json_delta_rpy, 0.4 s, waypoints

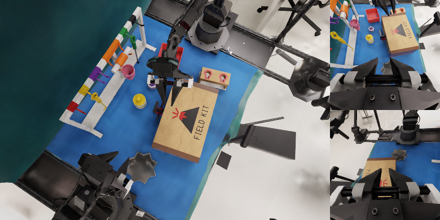R -35 25 252, -36 80 -49, 93 30 -20, 20. L -1 258 289, -1 -74 -68, -100 0 1, 33. Camera -118 201 891, 12 -22 -97, -87 -49 0

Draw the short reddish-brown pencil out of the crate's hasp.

{"right": {"position": {"x": 39.4, "y": -13.5, "z": -63.6}, "rotation": {"roll": -16.3, "pitch": 3.5, "yaw": 5.6}, "grip": 0.26}, "left": {"position": {"x": 1.7, "y": -5.5, "z": -8.5}, "rotation": {"roll": 2.3, "pitch": -0.4, "yaw": 0.5}, "grip": 0.50}}
